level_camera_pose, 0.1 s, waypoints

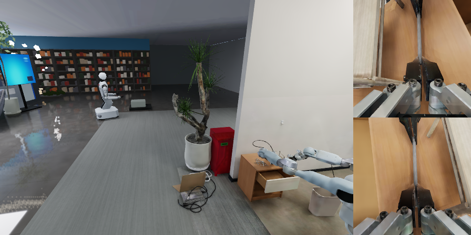R 1179 1097 1623, -68 69 25, 4 -30 95, 3. L 1103 1093 1625, 68 67 32, -5 47 -88, 3. Camera 1481, 0 32 95, 100 0 0
R795774656432569525504470595003 L776773656568567532495547412003

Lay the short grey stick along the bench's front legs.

R795775655434571524502470595000 L775775656570564532497547412000
